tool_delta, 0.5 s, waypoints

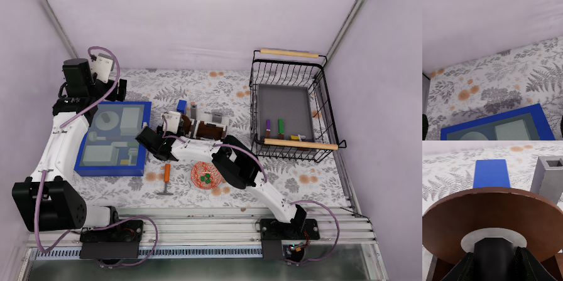R -103 846 557, 19 39 90, 98 0 -21, 26. L -307 630 587, 5 47 88, 97 19 -16, 94. Camera 937, 3 87 50, 100 -4 0

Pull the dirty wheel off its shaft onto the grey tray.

R493500480501499499489 L500500500500500500500
